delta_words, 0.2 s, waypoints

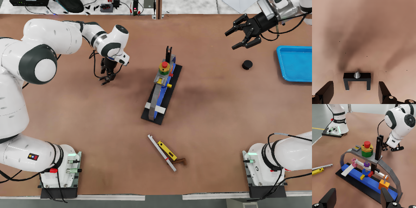R 317 645 537, -79 57 -21, -27 -1 96, 69. L -313 1014 567, -43 86 -27, 51 -1 -86, 70. Camera 1046, 0 93 36, 100 0 0

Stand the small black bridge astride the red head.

R left 1 tipaway 0 open 1 L left 9 down 11 near 7 tipaway 1 cw 1 open 1
